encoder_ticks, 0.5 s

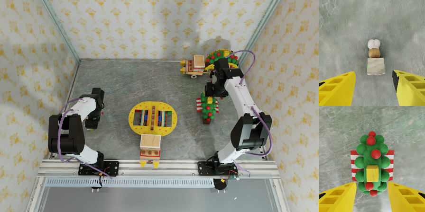R joints 3 93 85 -67 2 7, 346 -286 176, 26 -2 -96, -5 -100 1, 44. L joints 4 89 51 -52 -24 -92, 241 374 54, -1 42 -91, 100 3 0, 53. Camera -165 3 954, 49 -1 -87, 0 -100 1
2087,3101,3012,1289,2074,2126,44,2090,3061,2623,1452,1771,1007,53

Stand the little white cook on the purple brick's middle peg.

2087,3101,3012,1289,2074,2126,44,2113,3101,2591,1529,1771,1032,52
